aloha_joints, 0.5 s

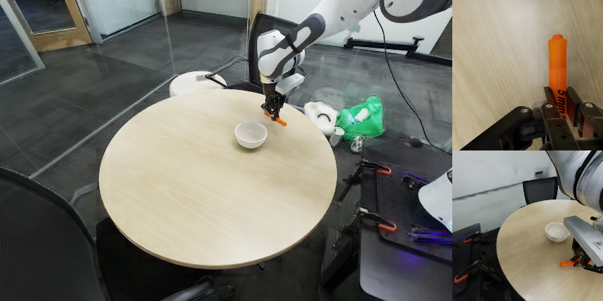R joints -27 53 -1 -87 -2 126 -1, 549 -304 39, -25 8 -97, 45 89 -4, 17. Camera 426 552 669, 27 -65 -71, -92 -38 -1
[-0.474, 0.925, -0.026, -1.517, -0.037, 2.195, -0.017, 0.19]

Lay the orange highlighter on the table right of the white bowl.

[-0.504, 0.989, -0.001, -1.458, -0.016, 2.198, -0.063, 0.00]
